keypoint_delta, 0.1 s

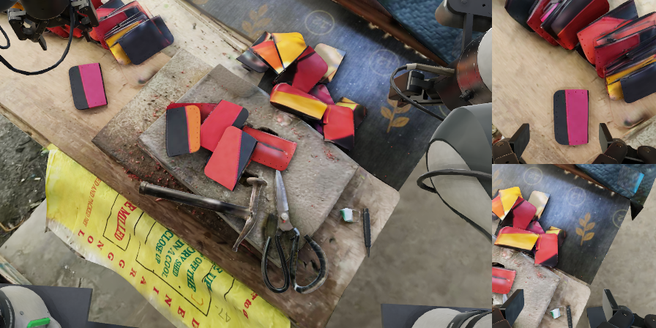R 294 579 323, 5 95 30, 98 1 -18, 89. L -327 751 549, -3 100 3, 96 2 27, 81. Camera 876, 3 93 37, 100 -4 0

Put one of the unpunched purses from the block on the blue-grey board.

R463518506499500496498503488 L500500499512498494503502493
